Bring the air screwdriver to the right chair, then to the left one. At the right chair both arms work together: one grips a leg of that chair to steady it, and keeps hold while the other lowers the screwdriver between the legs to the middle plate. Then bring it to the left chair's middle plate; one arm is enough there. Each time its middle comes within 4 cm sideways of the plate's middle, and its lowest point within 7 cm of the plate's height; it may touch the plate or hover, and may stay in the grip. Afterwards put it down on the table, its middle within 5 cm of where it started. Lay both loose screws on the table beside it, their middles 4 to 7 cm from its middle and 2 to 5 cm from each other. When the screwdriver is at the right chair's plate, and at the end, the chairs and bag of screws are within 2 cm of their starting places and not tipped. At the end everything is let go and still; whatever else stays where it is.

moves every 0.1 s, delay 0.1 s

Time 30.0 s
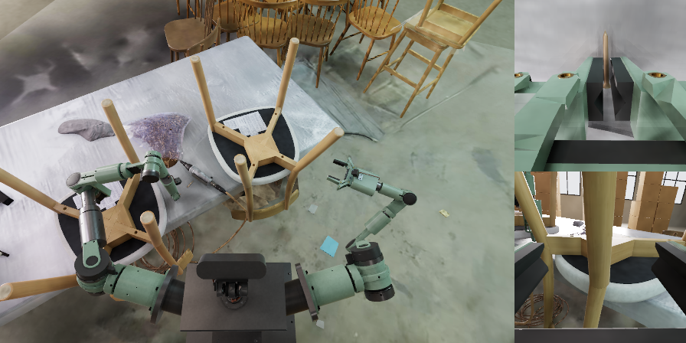C559 R583743406409500541541492591075e616793334 L412787390500600500563500422006e341723373

hold
hold
hold
L500492500
L500485500
L509478503496496499494
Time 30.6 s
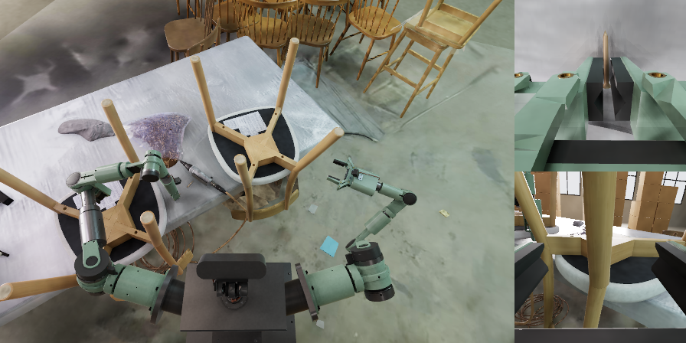C559 R583743406409500541541492591075e616793334 L412785390500600500564500423006e343721375

L517474506491493498494
L526477513494488498494
L532482518499484499494
L532496518503488501494
L530508516506491502494
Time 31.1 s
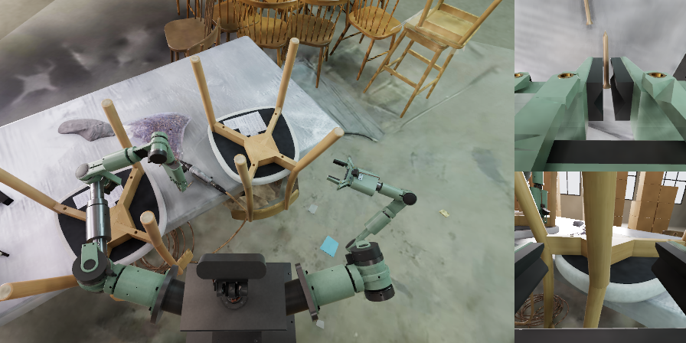C559 R583743406409500541541492591075e616793334 L425775397502600495579495439006e353717380

L524515511505495502494
L518518508503498502494
L511518505
L506517502
L502514501
